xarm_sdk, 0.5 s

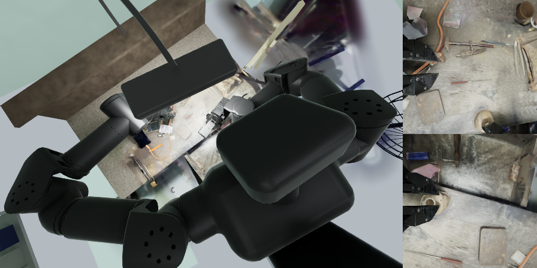R 211 -9 60, -7 16 -99, 91 42 0, 20. L 360 156 118, 5 -33 -94, -99 -14 0, 24. Camera 129 91 854, 7 -4 -100, -44 -90 0
right.set_servo_cartesian([211.0, -9.0, 59.7, 180.0, -9.9, 115.1])
right.set_gripper_position(159)
left.set_servo_cartesian([359.8, 156.5, 117.9, -179.9, -19.5, -81.8])
left.set_gripper_position(187)

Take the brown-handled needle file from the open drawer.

right.set_servo_cartesian([212.2, -9.1, 60.4, 179.7, -9.7, 115.1])
right.set_gripper_position(0)
left.set_servo_cartesian([358.6, 155.6, 118.6, -180.2, -19.9, -81.5])
left.set_gripper_position(195)
